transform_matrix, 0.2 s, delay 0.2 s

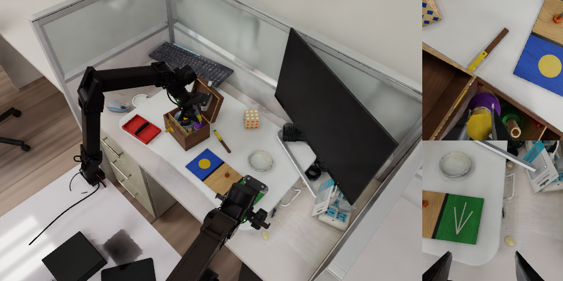R 250 -258 152, 70 10 -71, 14 -99 0, 62. L 406 137 106, 23 -47 -85, -88 -47 2, 22. Camera -150 -491 1063, 43 43 -79, 71 -70 0
right matrix: 0.702 0.145 0.697 0.250 0.104 -0.989 0.101 -0.258 0.704 0.001 -0.710 0.152; gripper: 0.062
left matrix: 0.405 -0.884 0.232 0.406 -0.748 -0.467 -0.472 0.137 0.525 0.018 -0.851 0.106; gripper: 0.022

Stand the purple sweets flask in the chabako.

right matrix: 0.703 0.146 0.696 0.250 0.104 -0.989 0.103 -0.258 0.704 0.000 -0.710 0.152; gripper: 0.064
left matrix: 0.405 -0.884 0.233 0.407 -0.748 -0.467 -0.472 0.136 0.526 0.018 -0.850 0.078; gripper: 0.010
